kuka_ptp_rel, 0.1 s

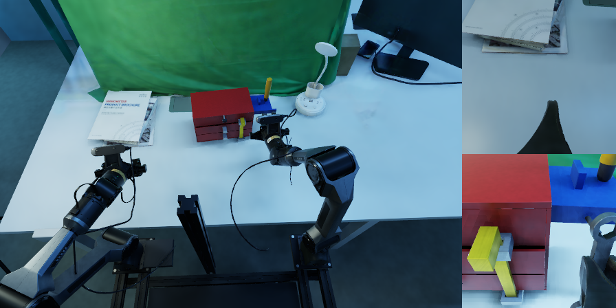R joints 23 102 -41 24 -35 -14, 439 -169 121, 91 12 -40, 13 -99 0, 12. L joints -23 40 -27 36 39 -45, 233 299 190, 76 9 -65, 12 -99 -1, 60. Camera -199 -25 914, 54 -1 -84, -2 -100 0

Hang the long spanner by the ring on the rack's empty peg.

R: PTP_REL {A1 0.01, A2 0.01, A3 -0.05, A4 0.07, A5 0.06, A6 -0.08}
R: GRIP(0.0)
L: GRIP(60.3)
